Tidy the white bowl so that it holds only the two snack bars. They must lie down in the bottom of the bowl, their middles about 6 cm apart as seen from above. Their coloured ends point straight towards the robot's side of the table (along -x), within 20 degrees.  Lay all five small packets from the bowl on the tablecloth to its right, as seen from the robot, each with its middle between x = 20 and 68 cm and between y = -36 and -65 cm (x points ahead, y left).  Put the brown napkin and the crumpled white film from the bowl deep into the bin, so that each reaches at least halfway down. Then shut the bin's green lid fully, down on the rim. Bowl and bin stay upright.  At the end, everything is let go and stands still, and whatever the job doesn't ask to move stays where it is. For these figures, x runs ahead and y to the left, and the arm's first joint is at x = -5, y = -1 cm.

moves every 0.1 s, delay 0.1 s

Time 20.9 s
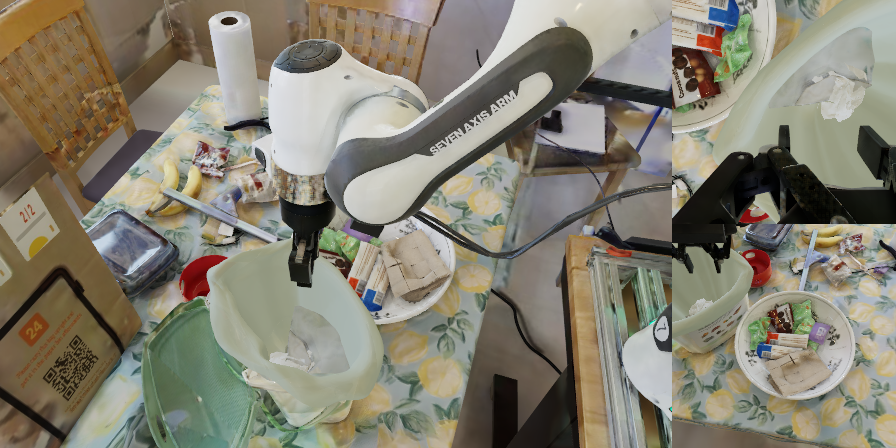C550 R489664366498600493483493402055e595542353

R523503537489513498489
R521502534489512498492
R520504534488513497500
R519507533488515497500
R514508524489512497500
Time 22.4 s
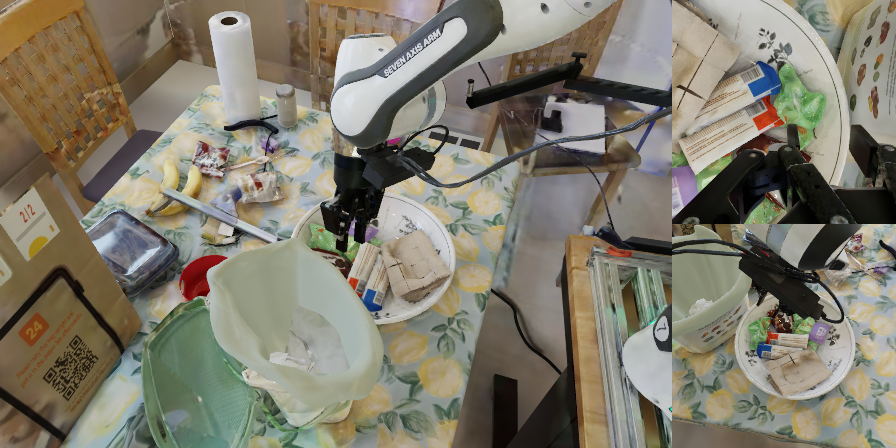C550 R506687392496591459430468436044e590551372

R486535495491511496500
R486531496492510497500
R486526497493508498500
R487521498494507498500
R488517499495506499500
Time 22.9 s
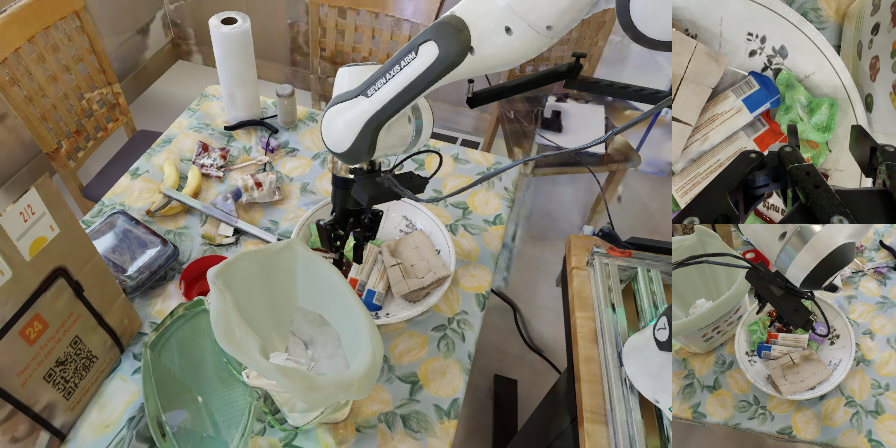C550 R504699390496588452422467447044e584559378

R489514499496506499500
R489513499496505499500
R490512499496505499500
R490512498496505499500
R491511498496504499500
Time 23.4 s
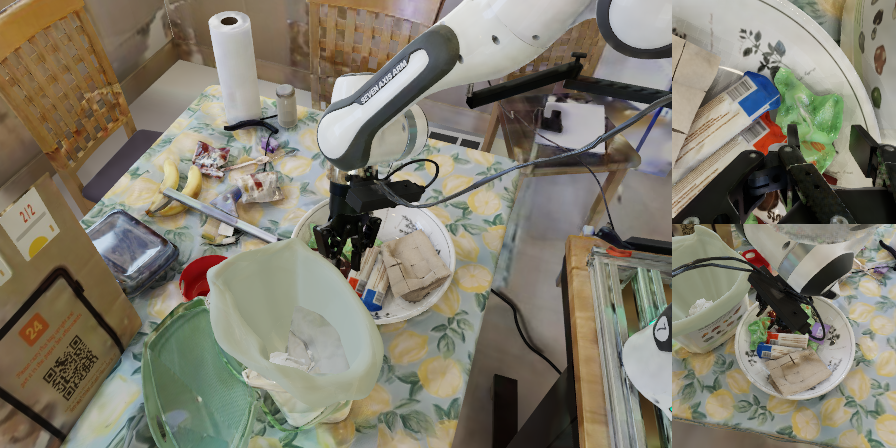C550 R503703390495586450419467451044e582563381

R491509499497503500500
R492506499497503500500
R492504500498503500500
R492503500498502501500
R492503500
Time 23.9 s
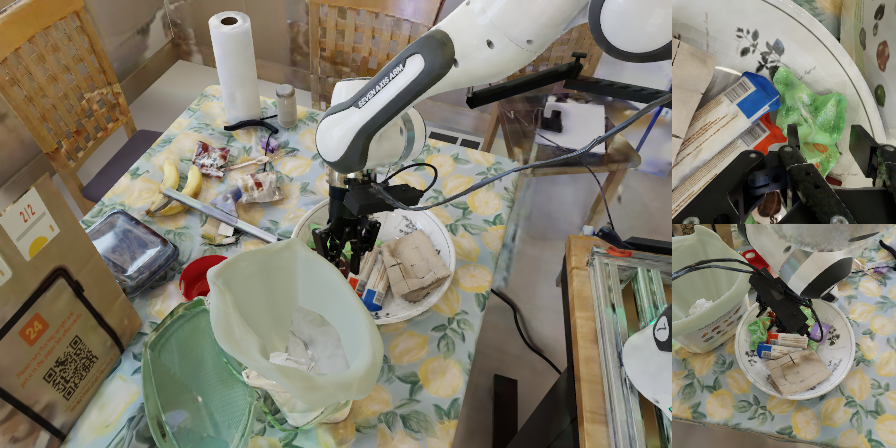C550 R503705390495586449418467453044e581564382

R493503500
R494503499
R496503499
R498502499
hold
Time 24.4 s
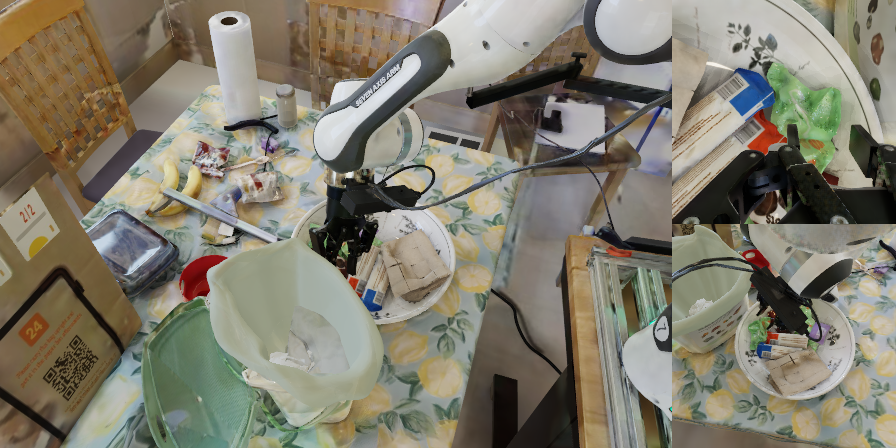C550 R501706390493585448417466455044e581565382

hold
hold
R501498499
R501498499
R501498499
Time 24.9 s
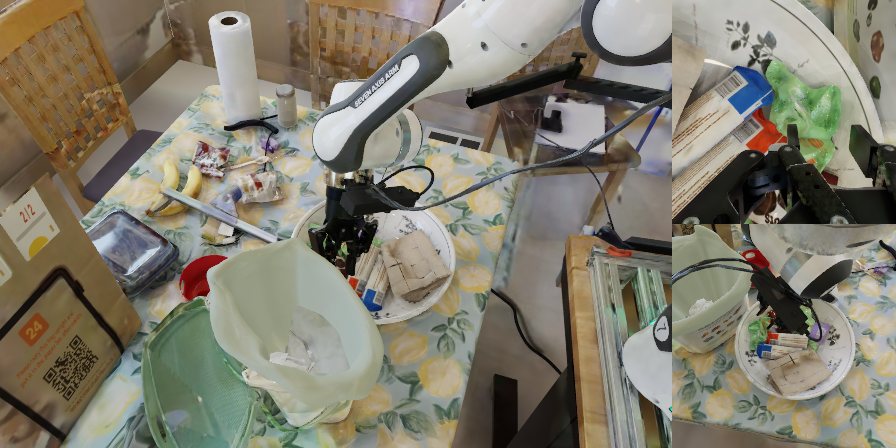C550 R501706390493585448417466455044e581566382

R501498499
R501498499
R501498499
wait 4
R499507495500499500500
R498514490499498501500
R498515490
R498520489
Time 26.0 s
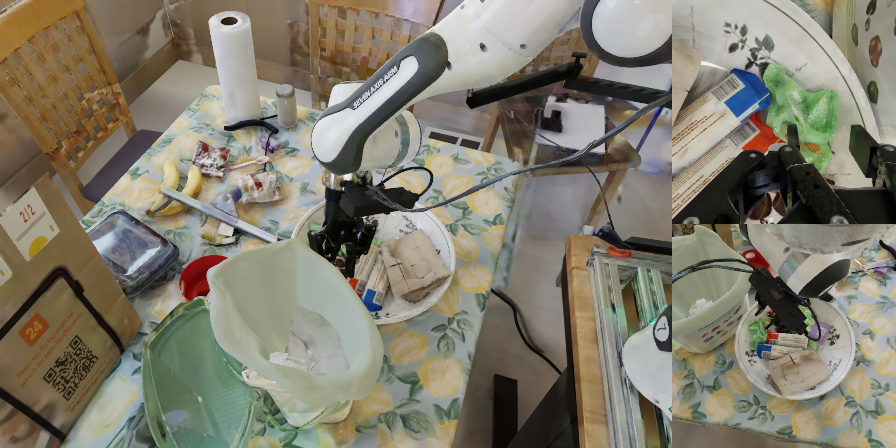C550 R501706388494585447418465454044e580566382

R497522491
R496521493
R495521494
R494519495
R494517495
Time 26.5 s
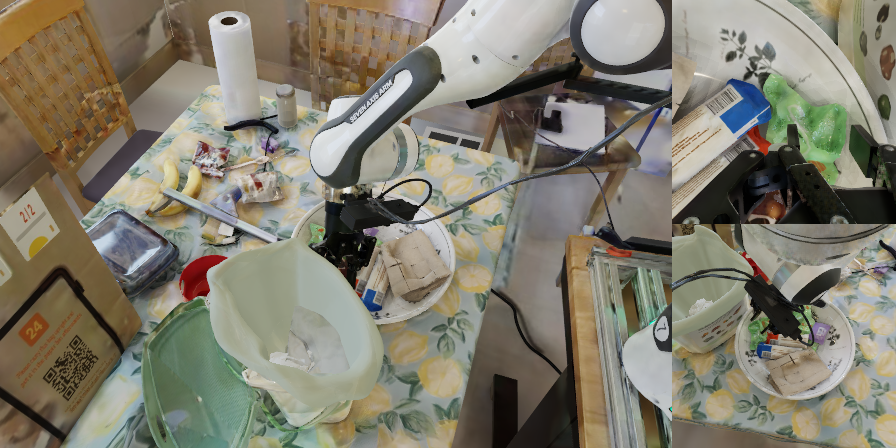C550 R501711385495584446419465453044e578568382

R496516497
R498515498
R499515499
R499513499
R499511499
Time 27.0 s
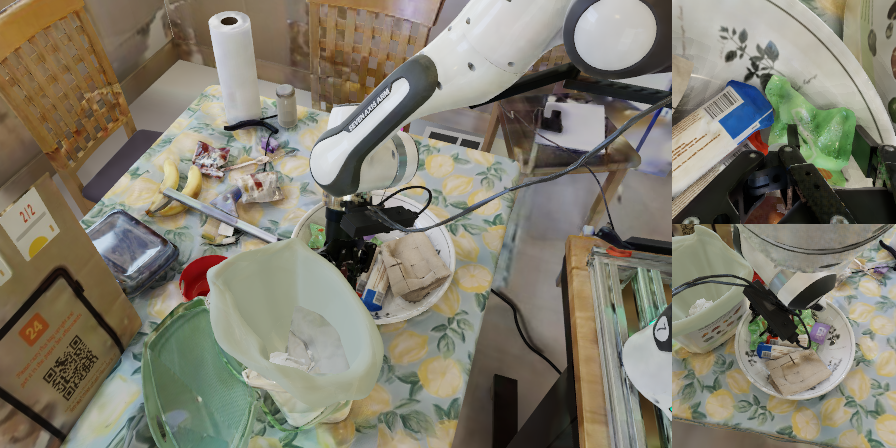C550 R502714384495584446419465453044e577570383

R498510500
R498509500
R498508500
R498508500
R499507499
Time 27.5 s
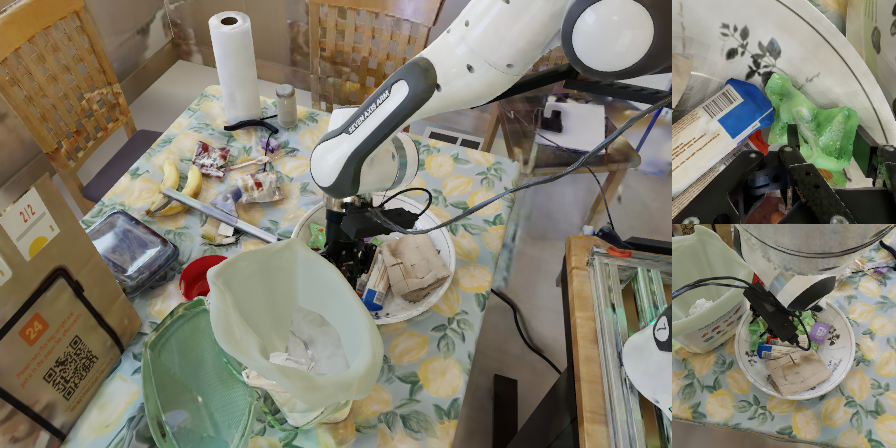C550 R501715384495584446419465453044e577571383

R499505498
R500502499
hold
hold
hold
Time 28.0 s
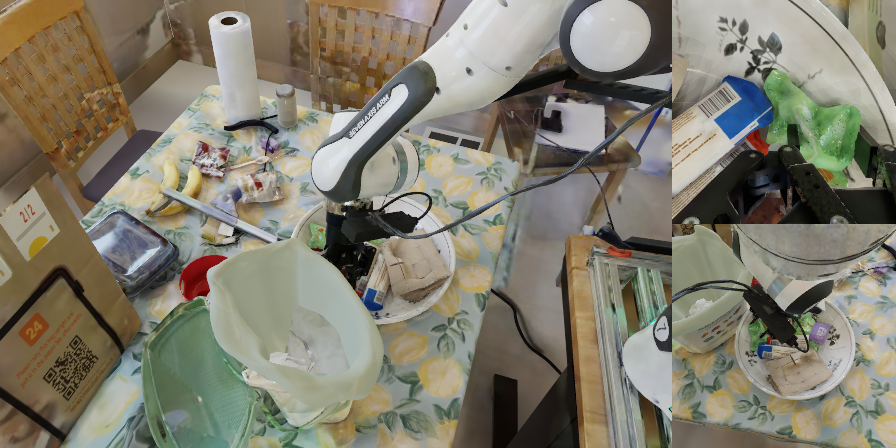C550 R501716384493584447419465454044e577571384

hold
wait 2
R502501500502499497500
R503502501504498495500
R505499503506497492500
R508497505508497489500
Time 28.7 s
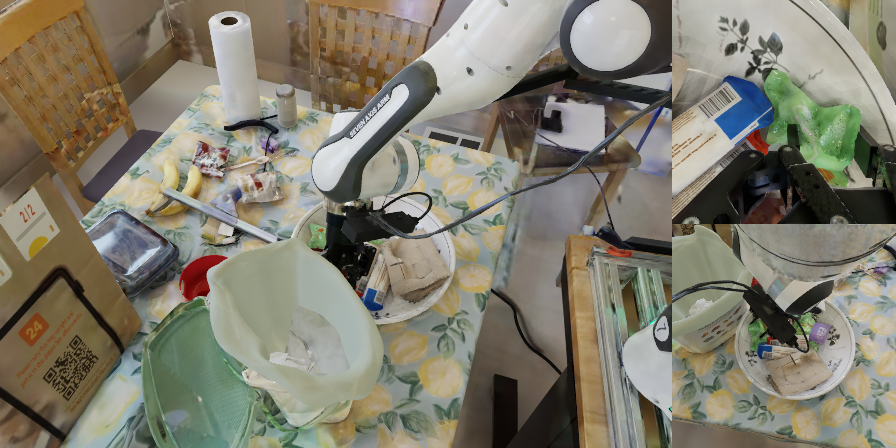C550 R501717384494585447419465453044e577571383

R509495507509498488500
R511492508509498487500
R511491509508498488500
R510490509506499490500
R507488509505500492460
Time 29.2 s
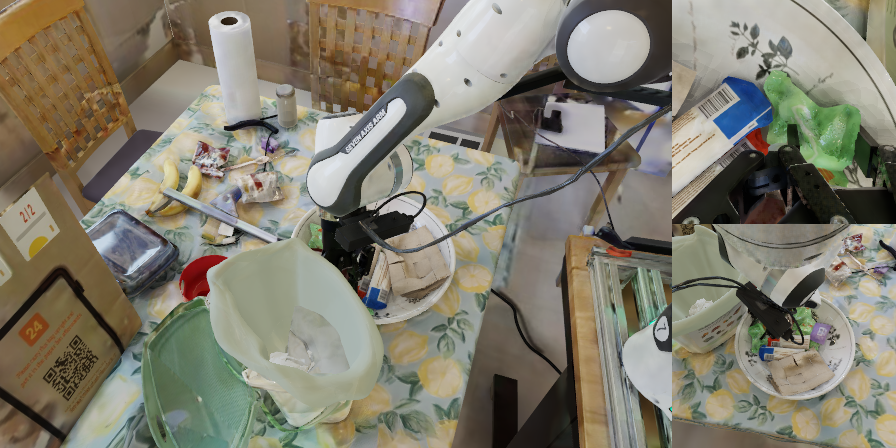C550 R503717384504588453418476448044e574571380

R506486509503500494460
R505485508503500495460
R506488506502500495467
R507493503502500495474
R507496503502500495478
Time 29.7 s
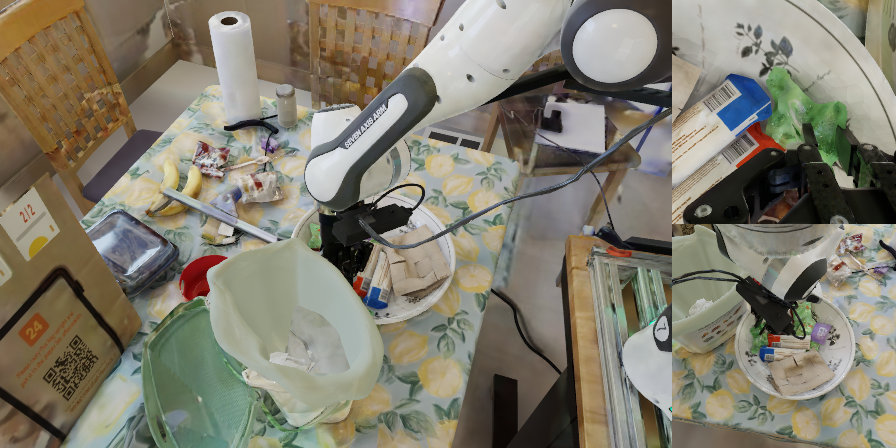C550 R503714385505589455418478447020e575569378

R508493503502500495482
R509489503502500495486
R514475507502501495488
R518461510502501495490
R518464510502501495493
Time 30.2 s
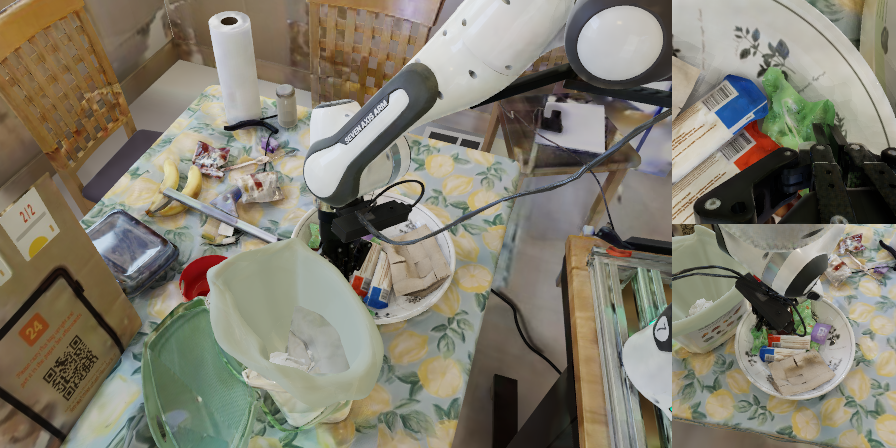C550 R503711385505589455418478447005e575568378

R517472508502501495500
R515481506502501495500
R513487504502501495500
R511490503502501495500
R500500500500500500500
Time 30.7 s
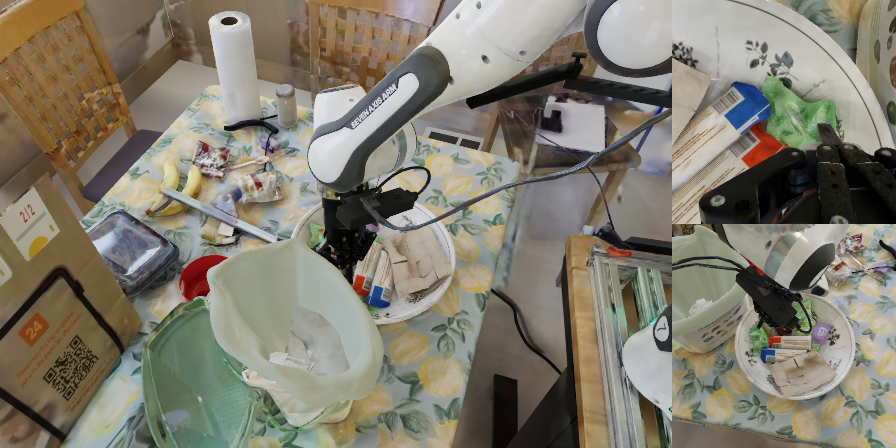C550 R505706387506589455418479447000e578564377

R500500500500500500500
hold
hold
hold
R498500500
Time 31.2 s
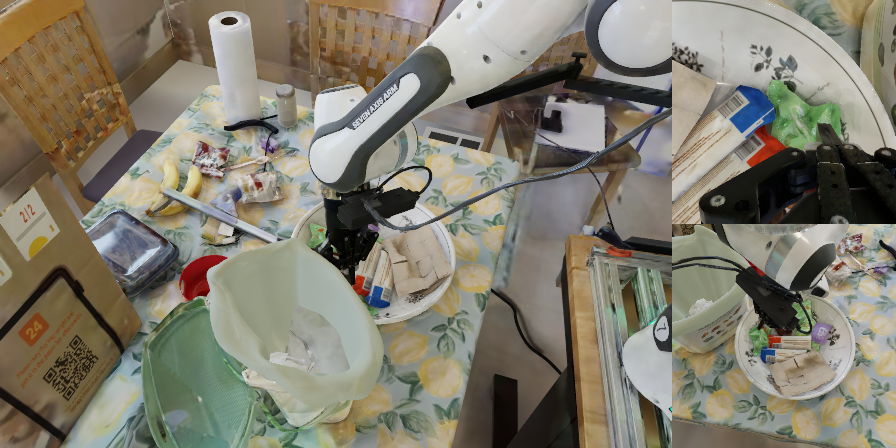C550 R506706387507589455418480447000e578564376

R498500500
R496505501500500501540
R494509502499500502540
R493514502499500502540
R492518502499500503540
R491519501499500503530
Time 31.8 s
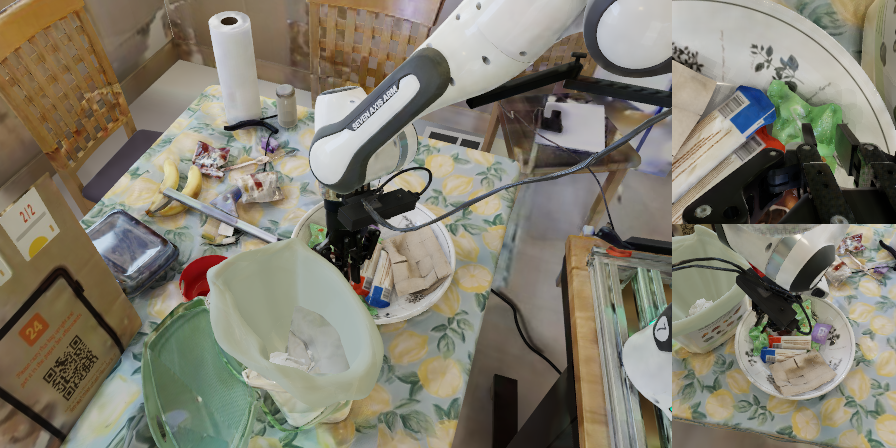C550 R506707387507589455418480447028e578564377

R490519500498501503521
R490520497498501503511
R490520495498501503500
R491519494498500503500
R491517493499500503500
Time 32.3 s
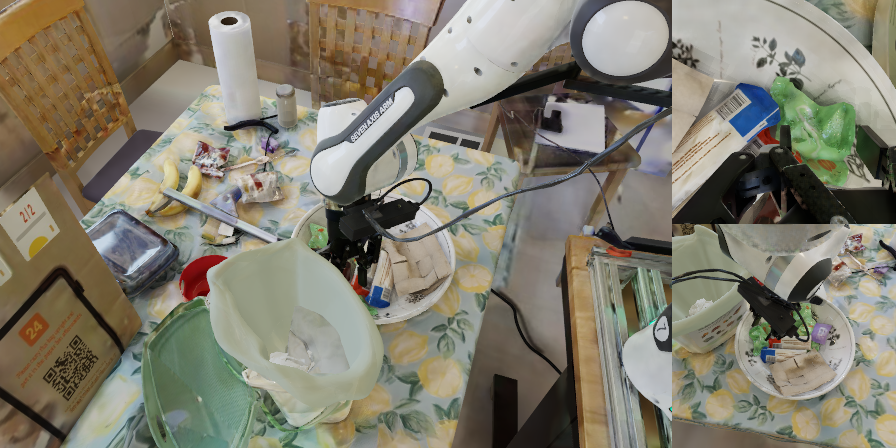C550 R506713386506589454417479448054e576567378

R490515494499500503500
R490513495
R493512497
R495512499
R497511500
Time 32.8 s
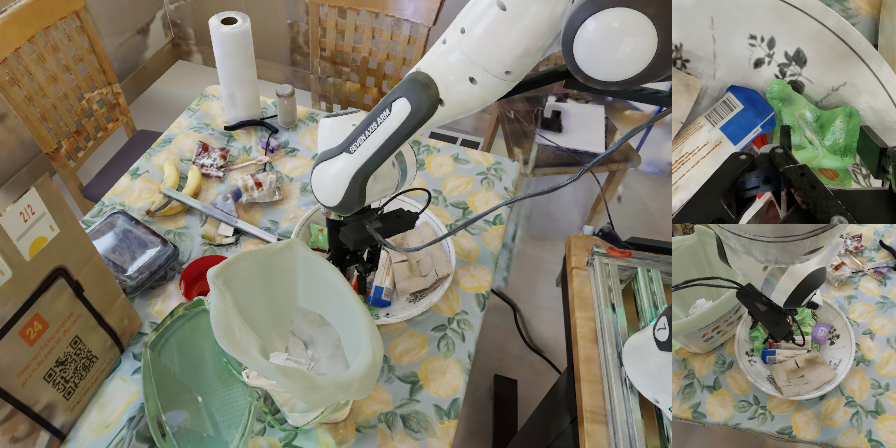C550 R506717384506589454418479448054e575569379

R497509500
R496507500
R496506500
R496505500
R495505500
R495505500
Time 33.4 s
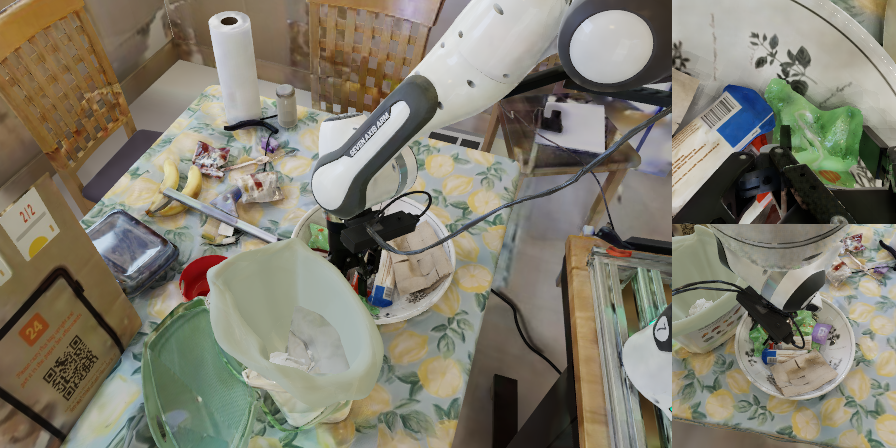C550 R506718384506589454418478448054e574570379

R496504500
R497503500
R497501501
R497500501
R497500500
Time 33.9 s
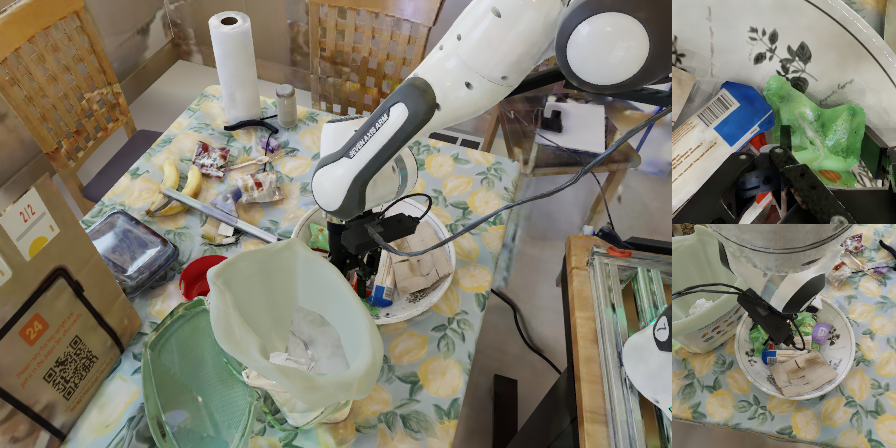C550 R506719384504589454418477448054e574571380

R498500499
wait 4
R503497501
R505495503
R507491505501500499500
R510488506501499497500
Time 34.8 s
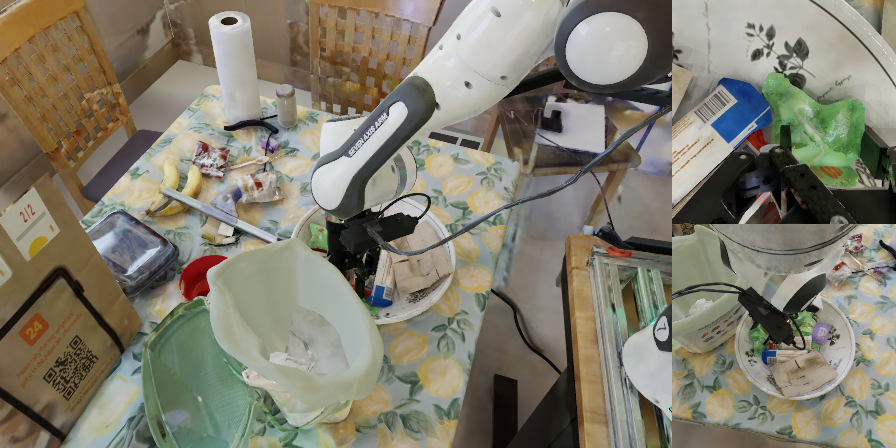C550 R505719385504589454418476448054e574571380

R513484508504498494500
R517480510506497491500
R520478513509497488500
R522477514511497485500
R520480512511497486500
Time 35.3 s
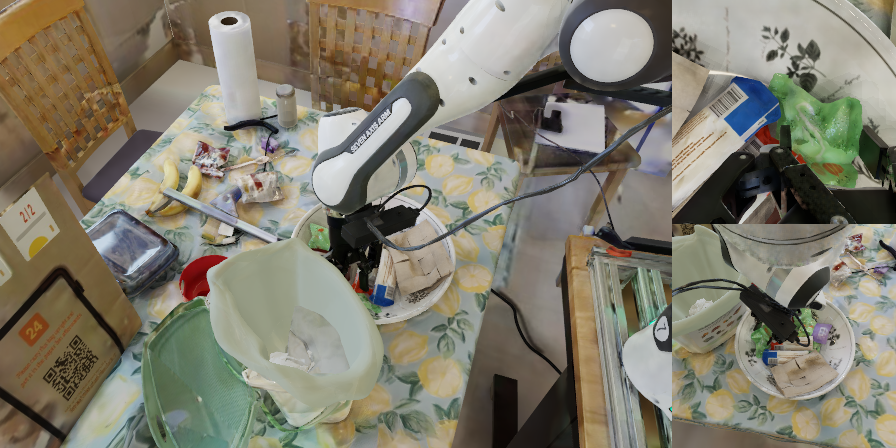C550 R508717387509590456418482446054e575569379

R518482511510498488500
R517485510509498489500
R516487510507499491500
R513489508506500493500
R511490507505500494500
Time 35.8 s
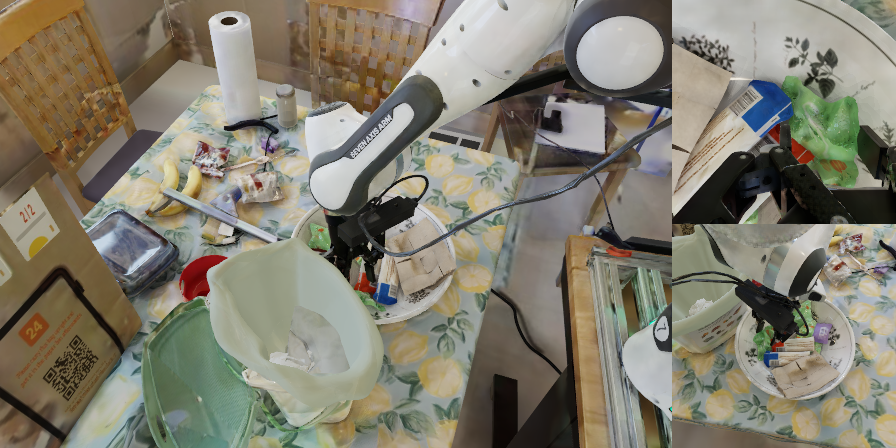C550 R511714389518591463418493443054e574567375

R511490506504500495500
R510490506504500495500
R510490506504500495500
R508491504503500496500
R505494502502500498500
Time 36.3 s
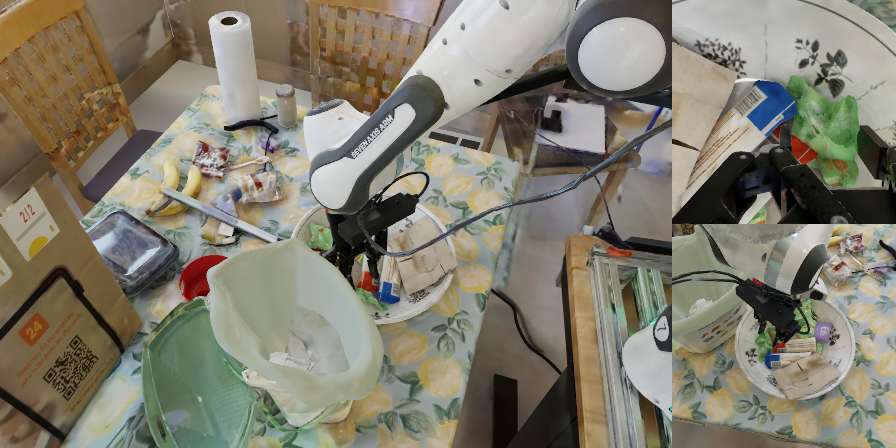C550 R513712390521591465418497442054e574567374

R503497500
R503500499
R503501499
R503502499
R501501499
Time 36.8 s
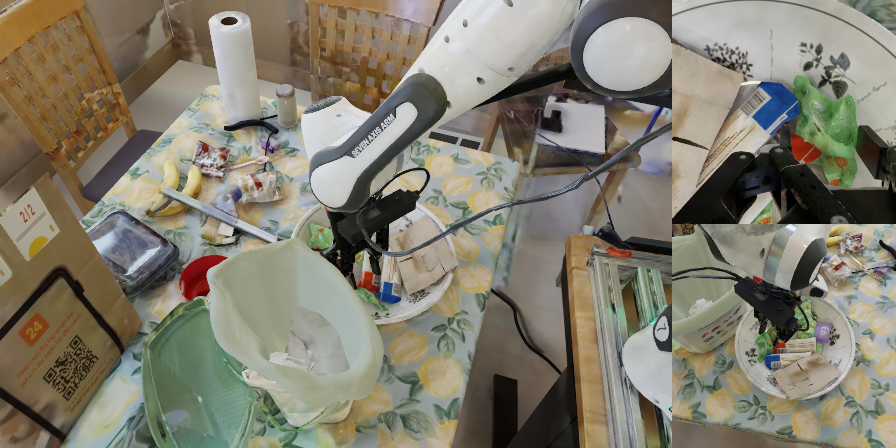C550 R514711391523591466418499442054e574565373

hold
hold
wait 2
R498495500500495502500
R498490500500490503500
R500485500499482504500
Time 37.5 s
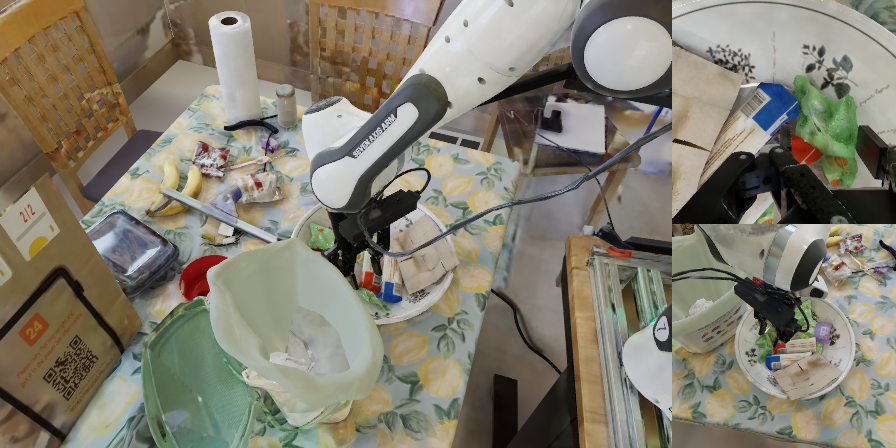C550 R514711391524591467419499441054e574565372

R502482499498477505500
R507484500496474505507
R512486501496472505507
R517491504495472505507
R521495506495472505500
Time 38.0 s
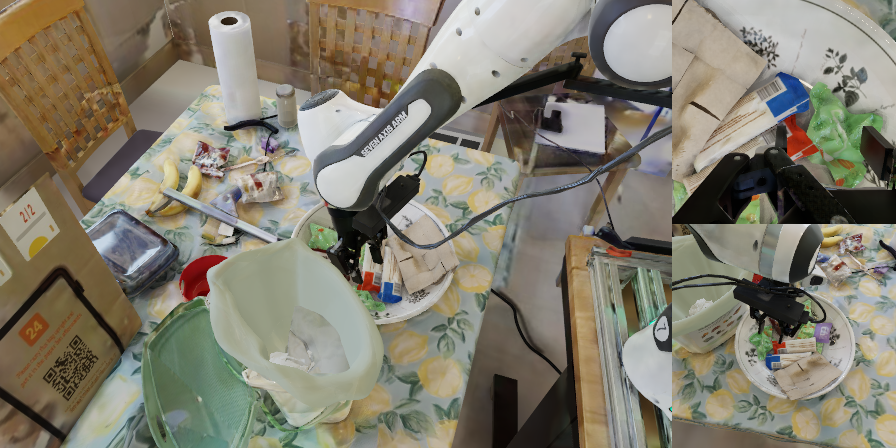C550 R515706392527593474439495421060e577561371

R523499508494472504508
R523501509494472505508
R522502510494472505506
R522503510495472505500
R521502509495472505509
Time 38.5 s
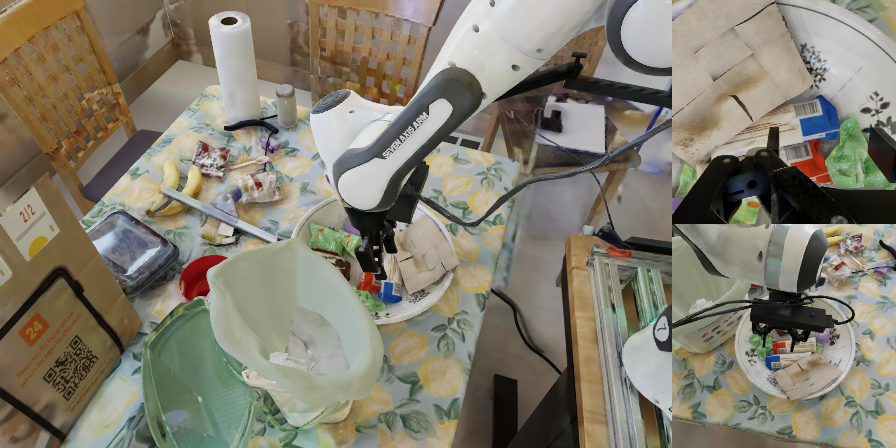C550 R525706396532592479469490405069e580559371

R519502508495473504509
R513500505495479504507
R510500505495482504500
R507500504496484503500
R507501505496486503500
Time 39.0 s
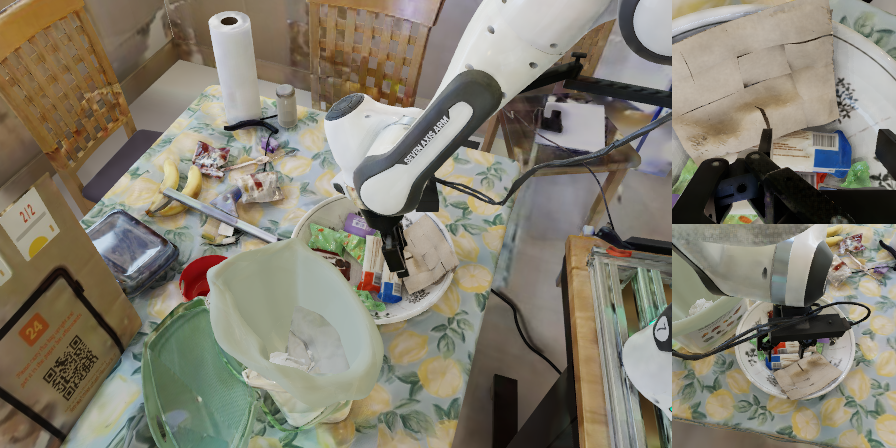C550 R532706398536592485497485401078e582557372

R505501504496487503500
R503501503497490503500
R503501503497490503500
R503500503497489503500
R503500503497490503500
